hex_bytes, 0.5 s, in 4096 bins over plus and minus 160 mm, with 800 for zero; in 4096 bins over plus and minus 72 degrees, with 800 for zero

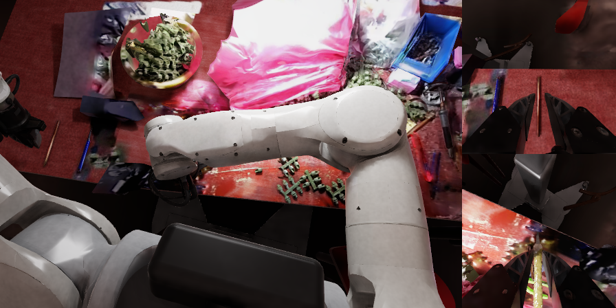R -112 745 142, 0 100 0, -96 0 -30, 14. L -525 742 219, -6 94 -35, -99 -1 15, 17. Camera 810, 0 97 25, 100 0 0

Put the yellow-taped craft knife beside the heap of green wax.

96D469704801831856FFF7A153E73C8167B87CCC71
